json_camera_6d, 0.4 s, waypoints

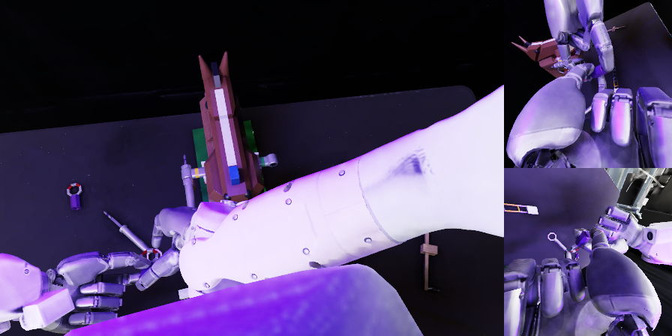R -147 147 633, -47 68 57, -11 59 -80, 67, tips -56 -54 197, -55 -136 202, -27 -77 97, -7 -80 92, 12 -87 82. L -158 152 630, 96 -22 18, 4 75 67, 15, tips -44 79 187, -43 109 193, -27 81 96, -7 82 90, 12 88 79. Camera 798, 0 -42 -91
{"right": {"position": [-0.147, 0.147, 0.633], "rotation": [0.876, 0.439, 0.199, -0.113, 0.590, -0.799], "gripper": 0.067, "thumb": [-0.056, -0.054, 0.197], "index": [-0.055, -0.136, 0.202], "middle": [-0.027, -0.077, 0.097], "ring": [-0.007, -0.080, 0.092], "little": [0.012, -0.087, 0.082]}, "left": {"position": [-0.158, 0.152, 0.630], "rotation": [0.280, 0.631, -0.724, 0.040, 0.746, 0.665], "gripper": 0.015, "thumb": [-0.044, 0.079, 0.187], "index": [-0.043, 0.109, 0.193], "middle": [-0.027, 0.081, 0.096], "ring": [-0.007, 0.082, 0.090], "little": [0.012, 0.088, 0.079]}}

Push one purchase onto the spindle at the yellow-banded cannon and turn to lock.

{"right": {"position": [-0.132, 0.124, 0.612], "rotation": [0.875, 0.440, 0.200, -0.114, 0.590, -0.799], "gripper": 0.056, "thumb": [-0.055, -0.057, 0.197], "index": [-0.055, -0.134, 0.202], "middle": [-0.027, -0.077, 0.097], "ring": [-0.007, -0.080, 0.092], "little": [0.012, -0.087, 0.082]}, "left": {"position": [-0.158, 0.152, 0.630], "rotation": [0.281, 0.631, -0.723, 0.030, 0.748, 0.664], "gripper": 0.005, "thumb": [-0.044, 0.079, 0.187], "index": [-0.043, 0.109, 0.193], "middle": [-0.027, 0.081, 0.096], "ring": [-0.007, 0.082, 0.090], "little": [0.012, 0.088, 0.079]}}
